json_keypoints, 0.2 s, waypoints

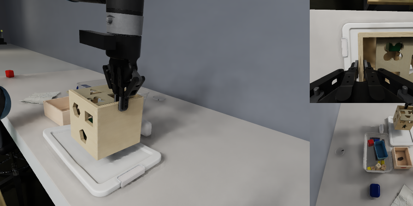R 352 -365 187, 0 6 -100, -1 100 6, 10. Camera 72 -748 348, 68 66 -32, 71 -70 6
{"arm": {"points": [351.5, -372.6, 306.5, 352.0, -380.0, 185.7, 351.7, -349.9, 187.7]}}

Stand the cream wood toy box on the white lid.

{"arm": {"points": [351.1, -372.3, 300.1, 352.0, -375.2, 179.7, 351.8, -355.1, 180.9]}}
